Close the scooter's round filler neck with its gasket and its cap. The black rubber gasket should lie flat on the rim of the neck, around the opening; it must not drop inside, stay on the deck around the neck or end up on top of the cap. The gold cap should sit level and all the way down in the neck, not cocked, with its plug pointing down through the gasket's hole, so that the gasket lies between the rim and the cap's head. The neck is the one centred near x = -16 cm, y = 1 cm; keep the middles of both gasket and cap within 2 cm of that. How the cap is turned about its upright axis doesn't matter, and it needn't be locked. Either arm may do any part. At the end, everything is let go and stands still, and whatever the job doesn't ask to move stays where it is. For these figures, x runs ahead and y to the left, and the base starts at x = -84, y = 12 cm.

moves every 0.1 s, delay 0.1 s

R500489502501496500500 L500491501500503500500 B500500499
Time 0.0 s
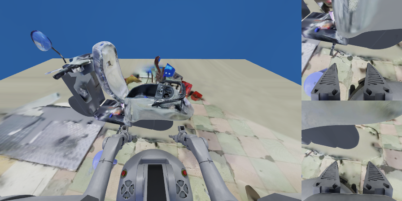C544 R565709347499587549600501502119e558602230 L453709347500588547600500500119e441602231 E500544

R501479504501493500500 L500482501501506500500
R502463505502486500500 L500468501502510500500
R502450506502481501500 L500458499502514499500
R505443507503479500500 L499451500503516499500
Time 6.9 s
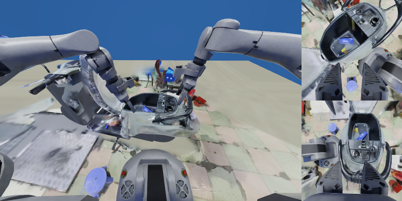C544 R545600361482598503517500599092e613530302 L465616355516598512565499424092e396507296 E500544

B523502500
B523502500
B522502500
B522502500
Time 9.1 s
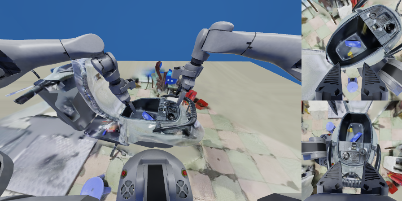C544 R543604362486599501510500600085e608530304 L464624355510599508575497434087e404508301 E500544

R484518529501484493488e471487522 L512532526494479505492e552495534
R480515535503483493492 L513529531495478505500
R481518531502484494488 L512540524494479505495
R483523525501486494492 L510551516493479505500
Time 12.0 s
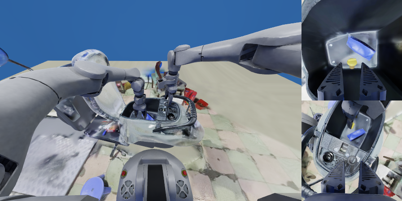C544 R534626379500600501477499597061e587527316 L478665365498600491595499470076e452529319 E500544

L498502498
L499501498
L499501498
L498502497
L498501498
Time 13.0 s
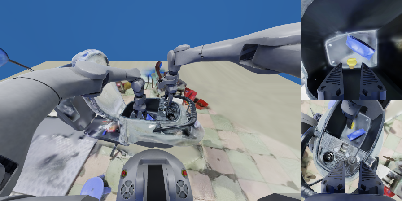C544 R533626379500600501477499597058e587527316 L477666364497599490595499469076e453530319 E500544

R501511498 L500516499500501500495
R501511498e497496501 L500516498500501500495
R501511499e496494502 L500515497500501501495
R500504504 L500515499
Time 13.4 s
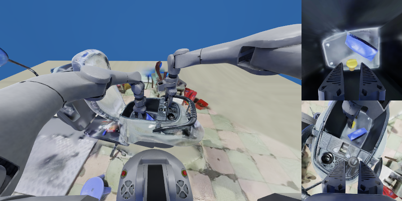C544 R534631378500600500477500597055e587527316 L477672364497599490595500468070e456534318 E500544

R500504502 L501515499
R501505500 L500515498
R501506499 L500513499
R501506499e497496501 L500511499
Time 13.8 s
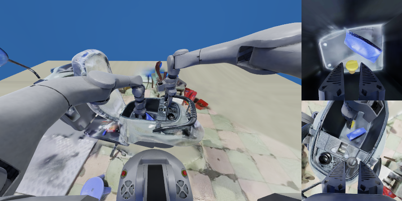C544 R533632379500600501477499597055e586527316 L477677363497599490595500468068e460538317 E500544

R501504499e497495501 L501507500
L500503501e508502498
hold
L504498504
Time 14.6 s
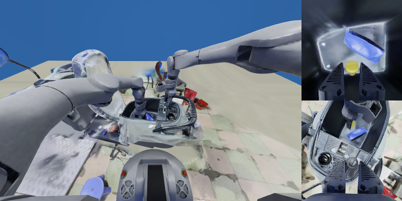C544 R534633378500600501477499597055e586526316 L477679363496599490595500468068e462539317 E500544

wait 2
R501500500500500500495 L501501500500499499492
R501499500500500500495 L501501499500500499492
R501499500500500499483 L499500500500500500477
R501499500500500499486 L500500501500500500481e505502499
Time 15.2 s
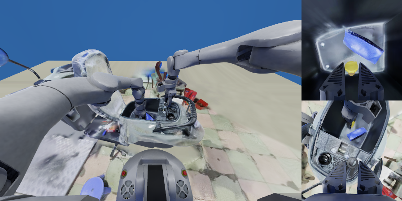C544 R533632379500600501477499597044e586526316 L477679363497599490595499468053e462539317 E500544

R501500500500500500493 L500500500500500500488e506502499
R502500500500500500494 L501500501500500500489
R502500500500500500494 L501500501500500500489
R501496500500500500504 L501491500
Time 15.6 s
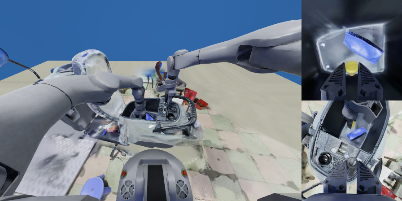C544 R533632378500600501477499597044e586525316 L478679364498600491595499468053e462537317 E500544

R501493500 L499483499
R501486498 L500463504501500499490
R501480496e501480500 L499449507502501499490e456459508
R502482484500503500500e508478497 L498440509506503496490e437451503
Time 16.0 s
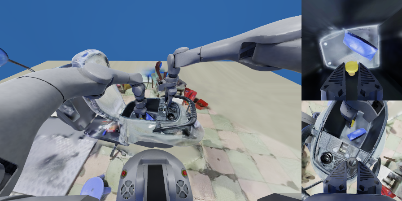C544 R534628377500600500477500597044e588522316 L479666364498600492594499467053e451527318 E500544

R501486477501505500500 L493442503508505494490
R504493469500506500500 L498442501512508490490
R504496468501506500500 L502444500514509488490
R503497470501505500500 L506454494515510487490
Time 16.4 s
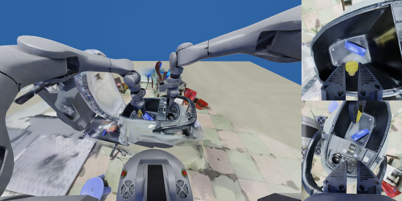C544 R535625365500600500484500599044e593517313 L479643364509599507589495454053e424512313 E500544

R503497473500505500500 L509463491516511486490e430493461
R503497477500505500500 L512471487515511485490e436505458
R503498480501504500500 L511478483514511485490
R502499483501503500500 L514482480513512486490
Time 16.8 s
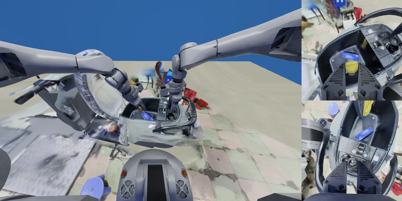C544 R536625354501600500490500600044e598516311 L484628362531591529577494436052e400509297 E500544

R501500486 L515483480513511486490
R501501489500502500500 L516484480514511485490
R501501490 L515486478513512485490
R500504493500502501500 L514488479510511487490
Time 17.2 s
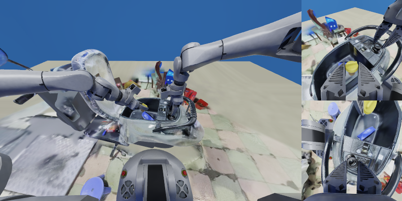C544 R537625349501600501493499600044e600517310 L491619358553574541562499422052e385515279 E500544

R499506495 L512490481509509489490
R500507497 L510494484506506491490
R500506498 L508498486503504493490
R499503500e497496501 L505501490500503496490
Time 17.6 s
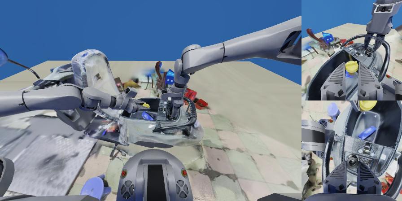C544 R537627348500600501494499600044e601518309 L494614354565562545554504416052e380519269 E500544

Re497495501 L504504491498501498490
R498498503 L503505493
R499499502 L502505494
L502505493
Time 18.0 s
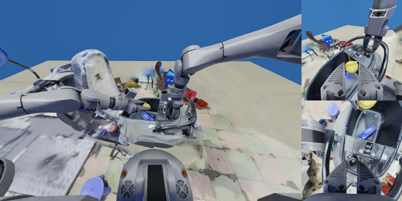C544 R537628348500600500494500600044e600517309 L494613354566561544554503416052e380520267 E500544

L503505493
L502503496
L502502497
L501501498
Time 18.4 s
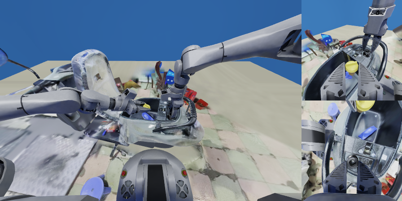C544 R537628348500600500494500600044e600517309 L495614352566561543554502416052e380520267 E500544

hold
hold
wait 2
R500503501
R501506501
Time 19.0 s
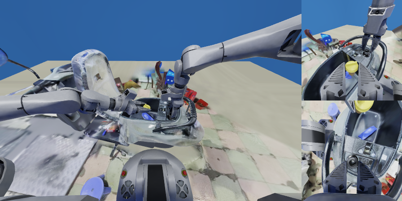C544 R537628349500600501494499600044e601517309 L495615352566561543554501416052e380520267 E500544

R501507500
R501507499
R501504499
R500503499e497497502
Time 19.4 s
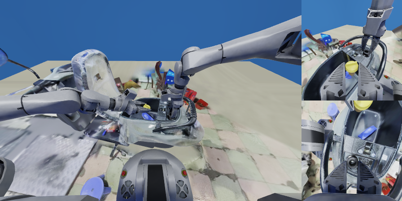C544 R537629349500600501494499600044e600518309 L495615352566561543554501416052e380520267 E500544

R500502500500500499514e497497502
R499499500500500500513
R500500499500500500508
hold
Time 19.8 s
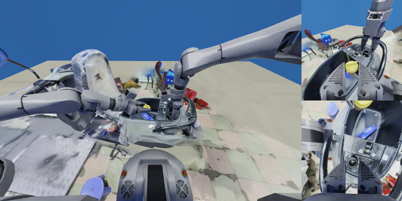C544 R538630348500600501494499600054e600517310 L495615352566561543554501416052e380520268 E500544

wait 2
R500492500 L510500499500502499490
R500483500 L520500498501504497490
R510469502499500504508 L533500495502506495490
R521460503499500508508 L541501493503507494490
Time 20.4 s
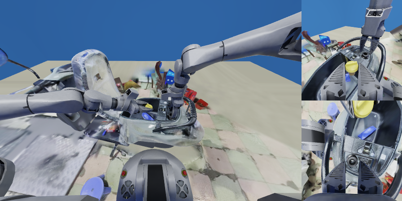C544 R538624348498600500494500600058e605514305 L502614352571558541550500413052e382521273 E500544

R534460509500500514518 L545502494503507494490
R542462510500500518515 L545502493502508494490
R548468510500501519511 L545502493503508494490
R551473511500501519506 L546500493503508494490
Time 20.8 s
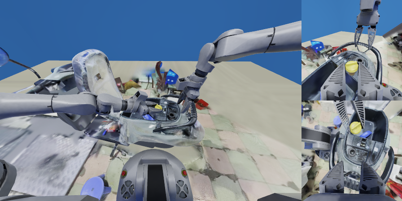C544 R555610351477597498493500600076e621514288 L520614350580549535541500409052e388525285 E500544

R550481508500501518500 L543501493502507494490
R548487506500501516500 L539501494503507495490
R541493503499501513500 L530503495502505496490
R535497501499500510500 L523504496501504497490
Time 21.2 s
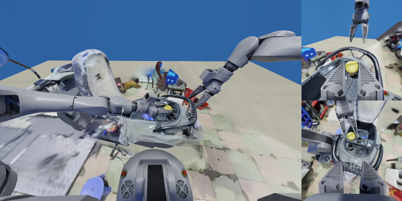C544 R574603355456590498494499600079e630521274 L535614348586542530533500405052e395530295 E500544

R522497500499500508500 L516508498501503498490
R515499500499500505500e500496499 L513510498
R508500498e500491500 L508511497
R503495503 L505510499
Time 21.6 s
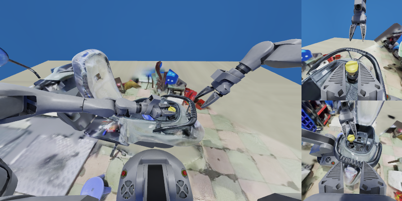C544 R581603354449586496494501600079e631523272 L539617348587541528530500405052e399533298 E500544

R499496503 L502507500
L501503500e499506498
hold
L499503498
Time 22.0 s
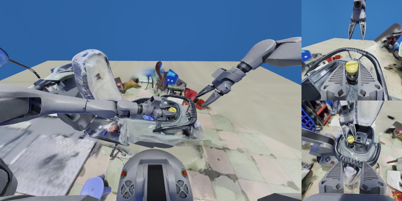C544 R581602355449586497494500600079e630522272 L540618348587540528530500405052e400535299 E500544

L499502498
hold
hold
hold
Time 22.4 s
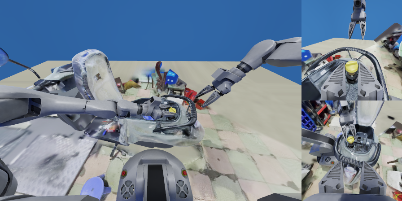C544 R580602355449586497494500600079e630522272 L540619348587540528530500405052e400536299 E500544

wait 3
L501502501
L502504501
L503504501
L503503501
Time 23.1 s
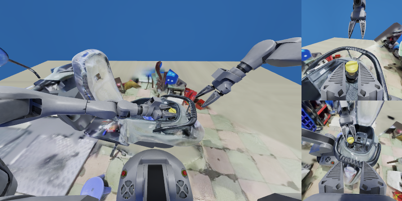C544 R581602355449586497494500600079e630522272 L540620347587541528530500405052e400536299 E500544

L502503501
L502503501
L502503501
L501502501
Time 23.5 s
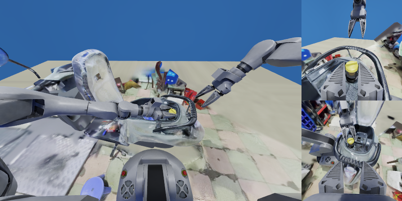C544 R581602355449586497494500600079e630522272 L541622348587541528530500405052e401537299 E500544

L501502501
L501502500
L500502500
L498502500
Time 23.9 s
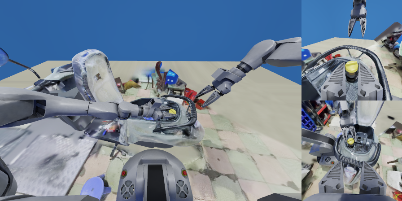C544 R581602355449586497494500600079e630522272 L541623348587541528530500405052e401538299 E500544

L499503500
L499504499
L500506499
L500507499
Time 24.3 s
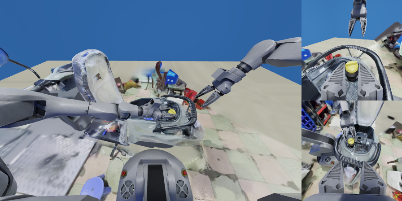C544 R581602355449586497494500600079e630522272 L540624348587540528530501405052e401539299 E500544

L500509499
L501510499
L501511499
L500511498
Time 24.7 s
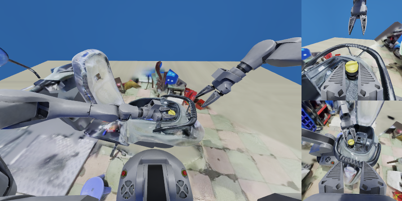C544 R581602355449586497494500600079e630522272 L540627348587540528530501405052e402541300 E500544

L500509498
L501508499
L501507499
L501506499
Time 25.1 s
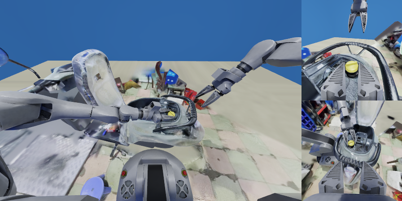C544 R581602355449586497494500600079e630522272 L540630348587540528530501405052e403542300 E500544

L501504499
L500503499
L500503499
L500503499
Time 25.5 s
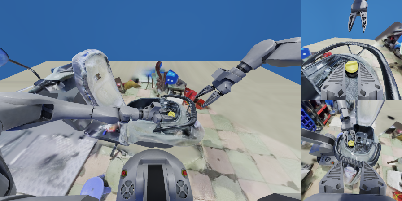C544 R581602355449586497494500600079e630522272 L540630348587540528530501405052e404543300 E500544

L500503499
L499503499
L499503498
L500503498
L500502499
L500502499500500500517
L499502499500500500517
L500502498500500500513
L501503495499501500505
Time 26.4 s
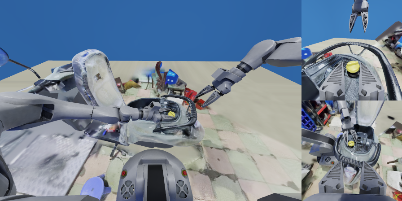C544 R580602355449586497494500600079e630522272 L540630350587539529531501405065e404543300 E500544

L501503495
L501503494
L501503494
L497497493
L492492492
L482480492500501501505
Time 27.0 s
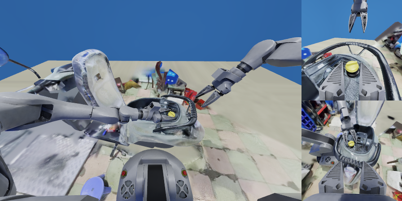C544 R581602355449586497494500600079e630522272 L539629347587540528530500405067e401541298 E500544

L475469494
L473464496501499500507
L474466497501499500506
L478472498500499500507
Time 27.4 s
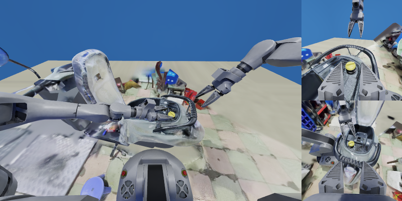C544 R581602355449586497494500600079e630522272 L530617343587540527530500404074e393534291 E500544

L481476499500499500505
L487483499
L491487500
L495493500
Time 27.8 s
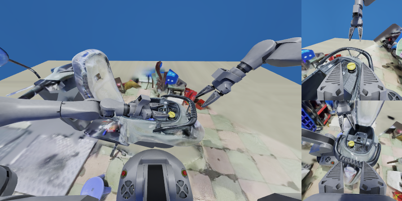C544 R580602355449586497494500600079e630522272 L524611342587540528530501405078e388529284 E500544

L498497501
hold
hold
hold
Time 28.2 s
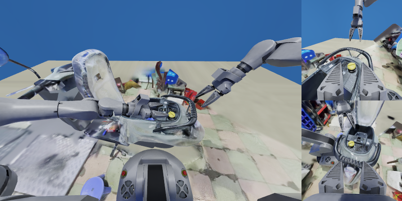C544 R580602355449586497494500600079e630522272 L524610342587540528530501405078e387528283 E500544

hold
hold
hold
hold
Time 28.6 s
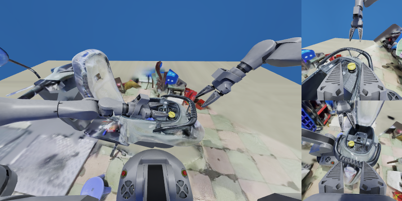C544 R580602355449586497494500600079e630522272 L524610342587540528530501405078e387528283 E500544

hold
hold
hold
hold
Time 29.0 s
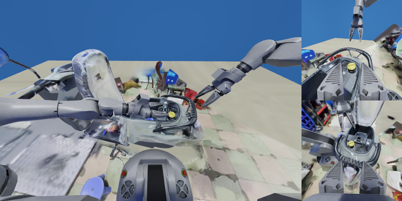C544 R580602355449586497494500600079e630522272 L524610342587540528530501405078e387528283 E500544

hold
hold
hold
hold
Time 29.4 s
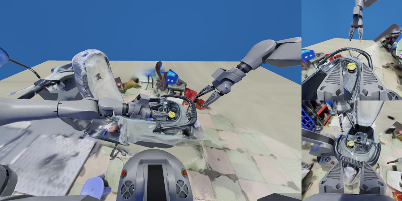C544 R580602355449586497494500600079e630522272 L524610342587540528530501405078e387528283 E500544

done
